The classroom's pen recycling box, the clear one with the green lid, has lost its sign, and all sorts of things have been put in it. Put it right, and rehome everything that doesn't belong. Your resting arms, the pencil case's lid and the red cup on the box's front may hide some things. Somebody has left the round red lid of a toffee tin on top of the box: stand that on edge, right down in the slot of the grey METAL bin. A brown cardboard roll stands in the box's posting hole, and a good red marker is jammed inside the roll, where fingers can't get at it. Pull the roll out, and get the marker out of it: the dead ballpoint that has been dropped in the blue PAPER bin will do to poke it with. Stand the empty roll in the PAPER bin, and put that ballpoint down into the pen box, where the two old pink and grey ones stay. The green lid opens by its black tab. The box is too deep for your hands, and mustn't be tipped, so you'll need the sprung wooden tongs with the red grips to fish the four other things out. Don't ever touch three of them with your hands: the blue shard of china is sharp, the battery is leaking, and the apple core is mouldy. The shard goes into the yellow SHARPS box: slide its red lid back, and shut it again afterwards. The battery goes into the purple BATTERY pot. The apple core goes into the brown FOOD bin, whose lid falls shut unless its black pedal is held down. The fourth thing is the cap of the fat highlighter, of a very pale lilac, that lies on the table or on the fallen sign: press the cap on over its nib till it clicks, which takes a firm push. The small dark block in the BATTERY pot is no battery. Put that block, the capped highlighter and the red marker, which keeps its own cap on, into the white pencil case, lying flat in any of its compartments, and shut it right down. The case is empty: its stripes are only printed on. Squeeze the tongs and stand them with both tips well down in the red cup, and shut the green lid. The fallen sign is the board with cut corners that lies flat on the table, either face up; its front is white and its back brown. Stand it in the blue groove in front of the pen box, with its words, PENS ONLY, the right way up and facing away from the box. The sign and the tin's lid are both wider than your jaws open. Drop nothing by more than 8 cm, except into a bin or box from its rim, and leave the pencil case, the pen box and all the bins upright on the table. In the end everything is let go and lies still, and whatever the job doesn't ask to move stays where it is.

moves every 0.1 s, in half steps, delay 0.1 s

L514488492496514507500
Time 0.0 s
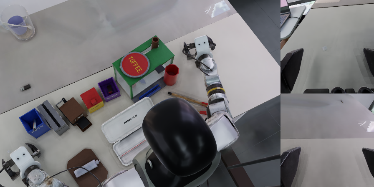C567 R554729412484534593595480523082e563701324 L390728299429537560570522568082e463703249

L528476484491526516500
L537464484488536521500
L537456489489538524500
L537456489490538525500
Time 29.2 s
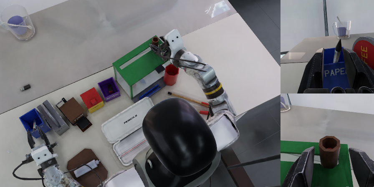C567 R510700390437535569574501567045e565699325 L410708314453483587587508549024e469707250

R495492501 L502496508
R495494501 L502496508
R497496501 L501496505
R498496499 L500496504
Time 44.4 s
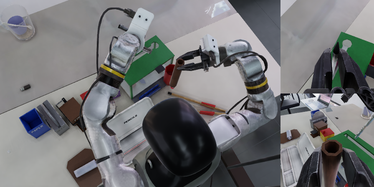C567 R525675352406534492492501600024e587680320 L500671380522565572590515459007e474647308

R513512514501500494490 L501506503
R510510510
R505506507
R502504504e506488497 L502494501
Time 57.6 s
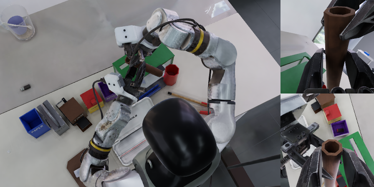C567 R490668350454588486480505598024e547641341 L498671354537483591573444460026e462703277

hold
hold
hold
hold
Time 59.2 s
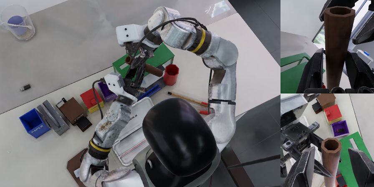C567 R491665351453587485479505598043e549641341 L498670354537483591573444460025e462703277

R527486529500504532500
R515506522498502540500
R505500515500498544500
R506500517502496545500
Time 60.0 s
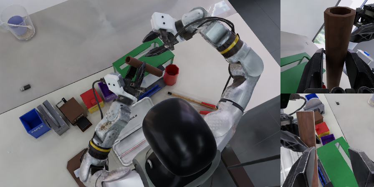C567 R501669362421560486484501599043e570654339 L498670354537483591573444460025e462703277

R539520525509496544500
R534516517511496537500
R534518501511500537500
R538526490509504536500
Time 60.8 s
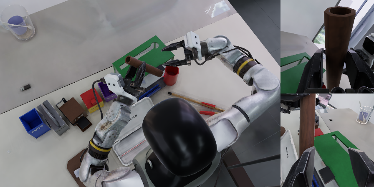C567 R515685363404526492489491599043e583663328 L498670354537483591573444460026e462703277

R523516481504506521500
R519512483504506516500
R521518484503506515500
R522522483499506513500
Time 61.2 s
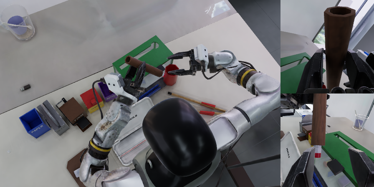C567 R519690359401513496494488599043e586666325 L498670354537483591573444460026e462703277

R519518488501506510500
R516516488501506505500
R513516489500504504500
R513516489500504504500
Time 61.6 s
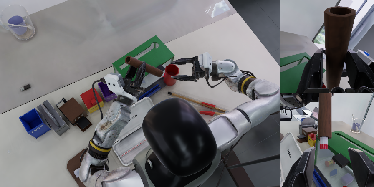C567 R522692357400507499498486599043e587669324 L498670354537483591573444460026e462703277

R514516492
R514516492498502503500
R512514491498502503500
R510510494
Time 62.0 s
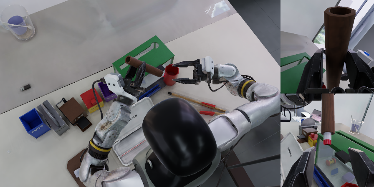C567 R523694355400503500500486599043e587671323 L498670354537483591573444460026e462703277

R507506495
R506506497
R505506499
R504506498
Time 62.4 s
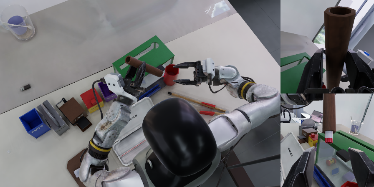C567 R524695355400502501500486599043e587672322 L498670354537483591573444460026e462703277

R504506498
R504504498
hold
hold
hold
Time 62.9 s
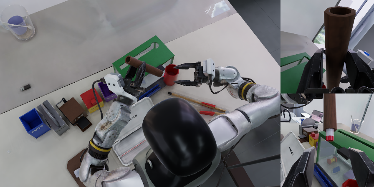C567 R524695354400503501501487599043e587672322 L498671354537483591573444460026e462703277

hold
hold
R481496501500500500489
R466494499500500500489
R458496497501498498493
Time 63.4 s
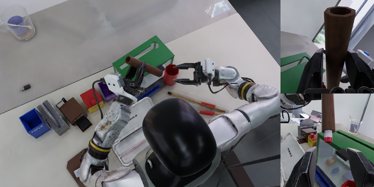C567 R523695355400502502502487599036e587672322 L498671354537483591573444460026e462703277

R467500497
R471502497
R477502496
R479500497
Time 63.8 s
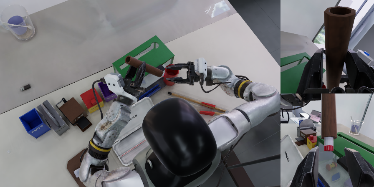C567 R517694355400503502502487599033e586672324 L498671354537483591573444460026e462703277

R479500497
R479500497
R479500497
R483500497
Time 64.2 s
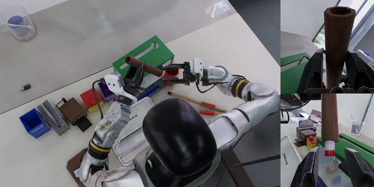C567 R514695355400503502502487599033e585673325 L498671354537483591573444460026e462703277

R489500498
R494500499
R497498498
R497498498
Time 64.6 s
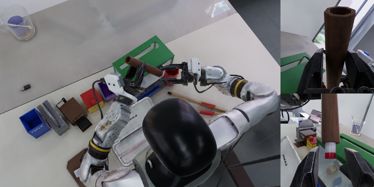C567 R513695355400503502502487599033e585674325 L498671354537483591573444460026e462703277

R497498498
R497498498
hold
hold
hold
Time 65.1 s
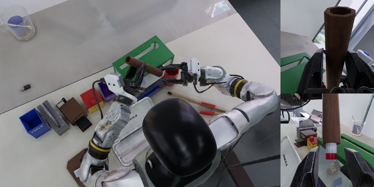C567 R513695354400504501501487599033e585674325 L498671354537483591573444460026e462703277

R500498500502500501468
R499498502502500501468
R499498502500500500483
R500498500500500500487
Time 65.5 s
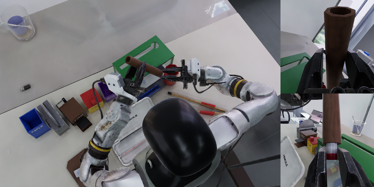C567 R513695354400503501501487599013e585674325 L498670354537483591573444460026e462703277

R502498501500500500487
R502498501500500500487
hold
hold
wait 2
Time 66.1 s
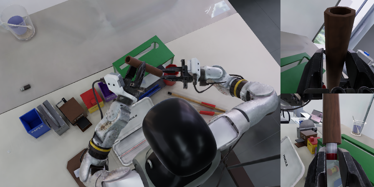C567 R513695354400503501501487599013e585674325 L498670354537483591573444460026e462703277

R508510502 L491492499
R516520505 L482482499
R528534507 L470466496
R533542510 L460454498
R534546508 L461452496503496499490
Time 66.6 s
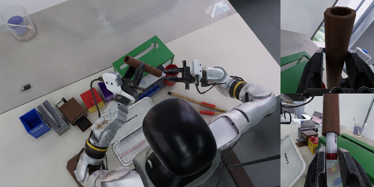C567 R516698355400502501501486599014e585677324 L495667354538484591573444460026e459700277

R523530504 L476468498
R518524501 L484476495
R516524500 L486478496
R516526500 L485478498
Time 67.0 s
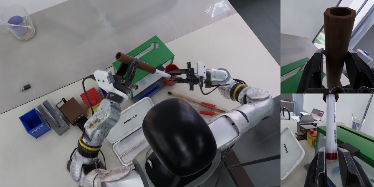C567 R519702356400502501501486599014e584680323 L492663353537484591573444461025e456698278

R513522501 L488478497
R512520500 L485480498
R512520500 L485480498
R512520500 L485480498
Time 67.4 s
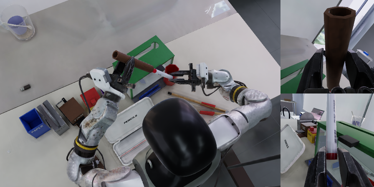C567 R521705356400503501501486599014e584682323 L490661353538484591572444460025e455696278

R512518500 L488484500
R507512500 L490490501
R503508499 L492492502
R501506498 L494492503
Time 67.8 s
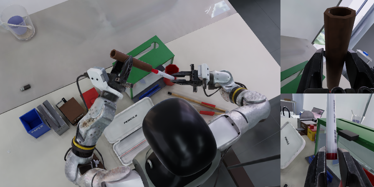C567 R523706356400503501501486599014e583684323 L489659352538484591572443460025e454695278

R501506498 L495494501
R501506498 L495494501
R501506498 L495494501
R501504498 L497496501
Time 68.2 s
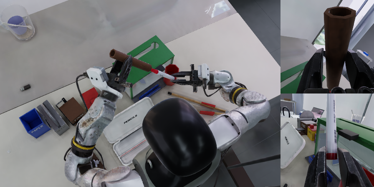C567 R523707356400503501501486599014e583684323 L488659352538484591572444460025e453695278

R499504497
hold
hold
hold
hold
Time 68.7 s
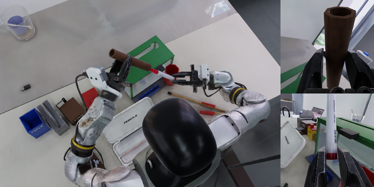C567 R523707356400503501501486599014e583683323 L488659352537484591573444460025e453694278

hold
R499498490502496492490 L470504492499492506490
R499496481503490483490 L443510483496486514490
R500494477504486477490 L428512477494484518490
R495500472504484477490 L427510474494484518490
R492506470502486476490 L424510475497484517490
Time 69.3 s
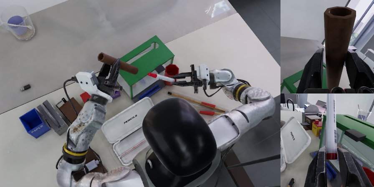C567 R523706353401513496494484599014e585678323 L478660350530489595581450468025e449692271

R491508467502486476490 L424510475497482517490
R490512466502486476490 L422512475494482518490
R486516464502486476490 L419512476494480518490e495490458
R484520463503486474490 L416512477494480518490e499492462
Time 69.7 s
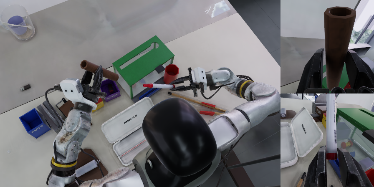C567 R521708348405527488483485597014e586672324 L465663345522496597588459478026e446688262

R481522461503486474490 L415510476494480518490
R480526458503486474490 L413512475493478519490
R480528458503486474490 L415512476494478518490
R482528459503486474490 L415512476493478517490
